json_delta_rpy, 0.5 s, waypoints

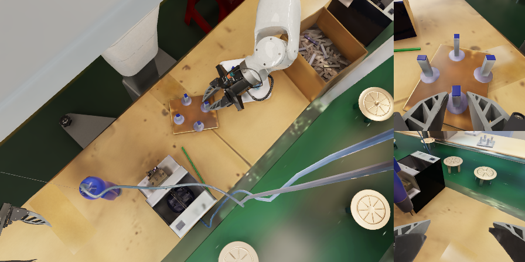R 255 -498 217, 68 43 -60, 52 -85 -2, 79. L 262 50 41, -28 -69 -67, -93 37 0, 22. Camera 457 -199 968, -17 17 -97, 72 70 0

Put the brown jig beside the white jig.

{"left": {"position": {"x": 9.3, "y": 24.0, "z": 67.9}, "rotation": {"roll": -0.1, "pitch": -0.1, "yaw": 0.0}, "grip": 0.71}}
